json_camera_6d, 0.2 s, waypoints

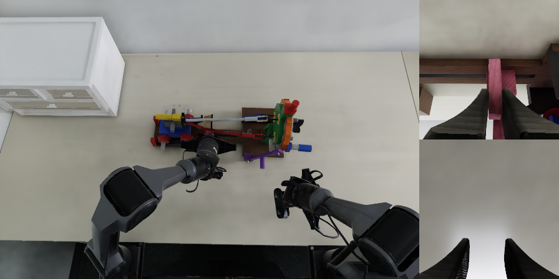R 310 181 927, 47 25 85, -5 -95 31, 29. L 1 -2 1012, 7 -32 95, -100 -4 6, 10. Camera 989, -4 -37 -93
{"right": {"position": [0.310, 0.181, 0.927], "rotation": [-0.882, 0.190, 0.432, -0.051, -0.949, 0.313], "gripper": 0.029}, "left": {"position": [0.001, -0.002, 1.012], "rotation": [-0.017, 0.948, 0.319, -0.997, -0.038, 0.061], "gripper": 0.010}}

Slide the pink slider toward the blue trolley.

{"right": {"position": [0.310, 0.180, 0.923], "rotation": [-0.896, 0.071, 0.438, 0.067, -0.955, 0.290], "gripper": 0.029}, "left": {"position": [-0.009, -0.002, 1.012], "rotation": [-0.009, 0.949, 0.316, -0.998, -0.029, 0.060], "gripper": 0.006}}
